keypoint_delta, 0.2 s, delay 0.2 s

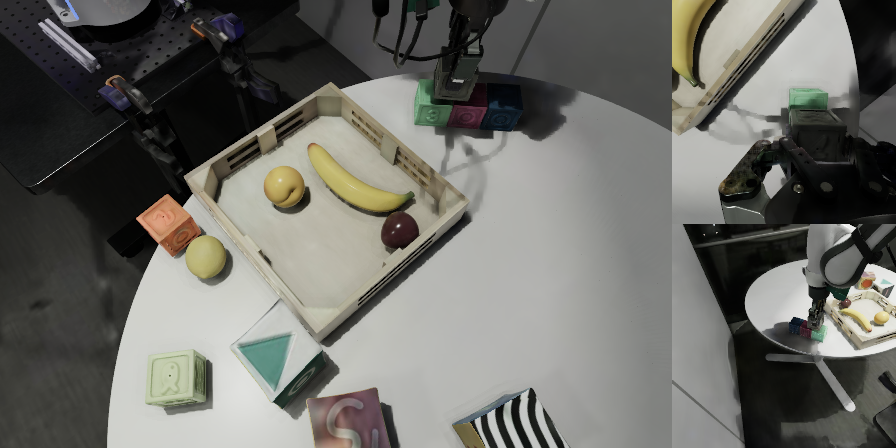R 177 474 503, -2 100 -1, 8 1 100, 54. Camera 571, 0 89 46, 100 0 0

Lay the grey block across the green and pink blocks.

R503514499509500540502499460
